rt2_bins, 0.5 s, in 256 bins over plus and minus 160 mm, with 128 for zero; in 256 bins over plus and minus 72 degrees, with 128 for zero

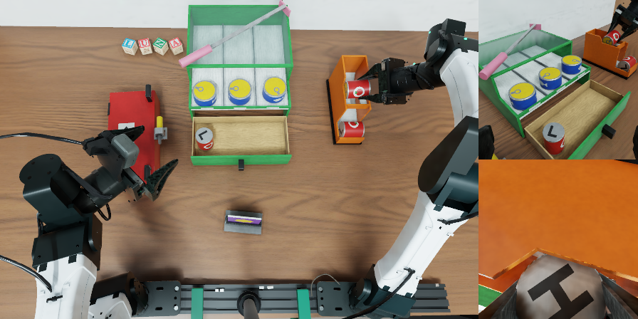R 488 -285 118, 27 54 -80, -93 -8 -37, 44. L 280 183 236, 70 -68 -21, -70 -72 0, 94. Camera 72 39 785, 32 -2 -95, 0 -100 3

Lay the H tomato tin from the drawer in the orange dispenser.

0 127 129 146 127 123 128 94 128 128 128 128 128 128 1
